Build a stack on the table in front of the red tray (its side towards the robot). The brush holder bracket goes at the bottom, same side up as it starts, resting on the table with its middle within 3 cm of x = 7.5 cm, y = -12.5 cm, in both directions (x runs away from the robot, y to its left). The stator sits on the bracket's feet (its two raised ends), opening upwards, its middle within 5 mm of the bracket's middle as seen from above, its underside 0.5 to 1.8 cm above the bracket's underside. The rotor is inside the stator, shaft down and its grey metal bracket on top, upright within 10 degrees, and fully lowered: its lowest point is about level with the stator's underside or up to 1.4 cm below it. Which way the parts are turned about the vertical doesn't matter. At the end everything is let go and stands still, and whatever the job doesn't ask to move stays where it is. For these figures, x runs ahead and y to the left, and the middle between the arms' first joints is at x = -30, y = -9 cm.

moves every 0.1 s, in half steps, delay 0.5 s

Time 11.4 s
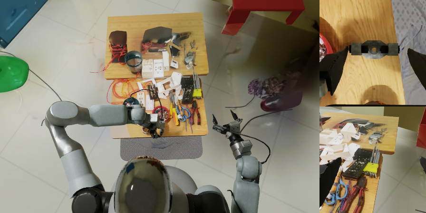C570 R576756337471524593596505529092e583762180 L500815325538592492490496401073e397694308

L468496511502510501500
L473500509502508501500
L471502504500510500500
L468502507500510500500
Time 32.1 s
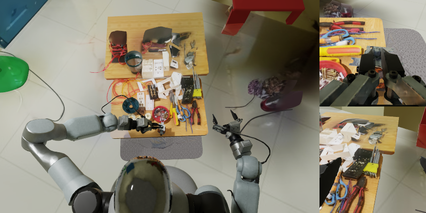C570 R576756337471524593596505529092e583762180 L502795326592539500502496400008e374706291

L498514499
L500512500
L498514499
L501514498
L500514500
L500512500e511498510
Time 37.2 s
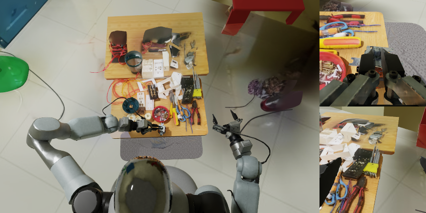C570 R576756337471524593596505529092e583762180 L501803326593538500502496400008e377709294

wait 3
L500500500500500500537
L500500500500500500537
L500500500500500500532
L500500500500500500514
hold
hold
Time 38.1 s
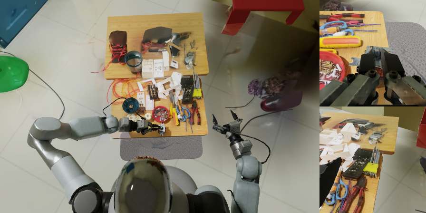C570 R576756337471524593596505529092e583762180 L502803326593538500502496400010e377710294

hold
hold
L478486500501500503500
L453470500499500506500
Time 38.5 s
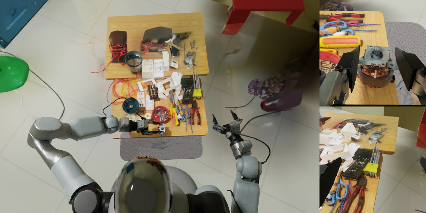C570 R576756337471524593596505529092e583762180 L502803326593538500502496400044e377709294

L436456500499500515500
L430450497499500524500
L433446496500500527500
L438448494499502529500
L468468493500502518500
L494484499
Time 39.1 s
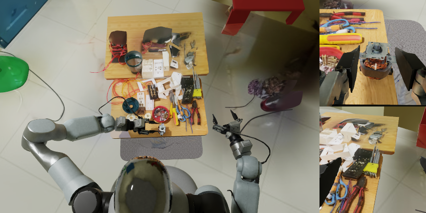C570 R576756337471524593596505529092e583762180 L493799326590543500502496400044e372703288

L499502493
hold
hold
hold
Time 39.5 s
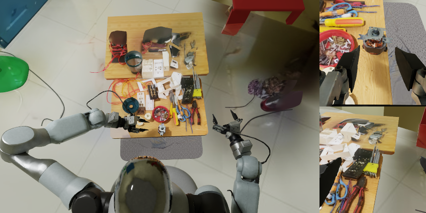C570 R576756337471524593596505529092e583762180 L481790327581559501503497400044e365692279

hold
hold
hold
hold
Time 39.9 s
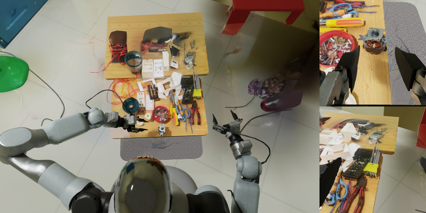C570 R576756337471524593596505529092e583762180 L481790326581559500503496400044e364691278

hold
hold
hold
hold
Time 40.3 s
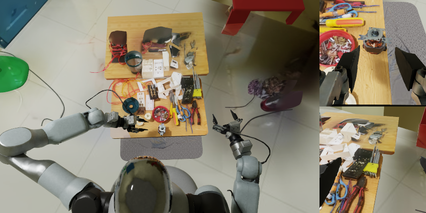C570 R576756337471524593596505529092e583762180 L481790326581559500503496400044e364691278

hold
hold
hold
hold
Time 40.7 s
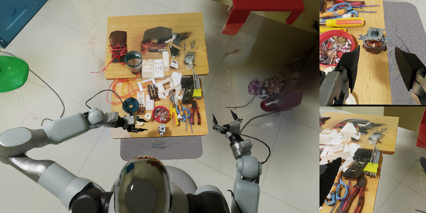C570 R576756337471524593596505529092e583762180 L481790326581559500503496400044e364691278

done
